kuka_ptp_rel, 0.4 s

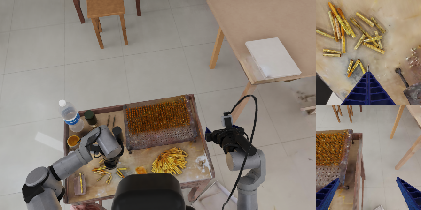R joints -9 -26 -21 -125 -38 78 -94, 455 -339 195, 79 11 -60, 13 -99 -1, 103. L joints -55 43 -51 -98 61 93 -38, 363 144 63, 2 5 -100, 94 -35 0, 3. Camera 6 -50 1248, 48 -2 -88, -6 -100 -2

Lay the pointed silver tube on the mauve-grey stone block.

L: PTP_REL {A1 1.40, A2 4.03, A3 0.55, A4 -3.75, A5 1.16, A6 -0.40, A7 3.45}
L: GRIP(0.0)
